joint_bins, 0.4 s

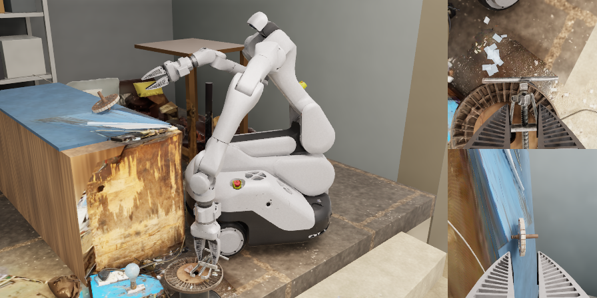R joints -88 -42 39 -152 -31 -9 47, 497 -272 682, 91 25 -34, 33 8 94, 42. L joints -37 66 154 -72 7 -24 -21, 303 504 180, -4 -6 -100, -85 53 0, 45. Base. Camera 469 1918 1133, -15 -93 -34, -99 16 0

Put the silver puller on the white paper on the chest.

128 128 128 128 128 128 128 91 69 172 136 89 153 126 84 0 128 128 128
